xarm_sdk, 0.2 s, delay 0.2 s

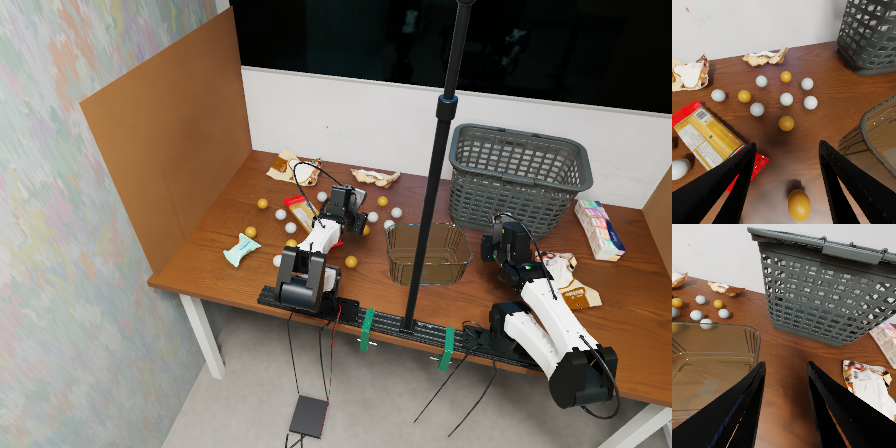R 237 -190 203, 91 15 -38, 21 -97 14, 40. L 269 218 162, 82 -16 -55, -21 -98 -4, 61. Camera -691 41 1022, 71 18 -68, 25 -97 0
right.set_servo_cartesian([237.4, -189.9, 202.9, 160.4, -66.2, 30.3])
right.set_gripper_position(350)
left.set_servo_cartesian([269.4, 218.0, 161.7, -176.0, -56.5, -15.5])
left.set_gripper_position(525)

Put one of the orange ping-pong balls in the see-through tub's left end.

right.set_servo_cartesian([237.4, -176.1, 203.0, 175.1, -54.8, 17.4])
right.set_gripper_position(342)
left.set_servo_cartesian([293.9, 214.0, 136.7, -172.9, -36.4, -26.3])
left.set_gripper_position(521)
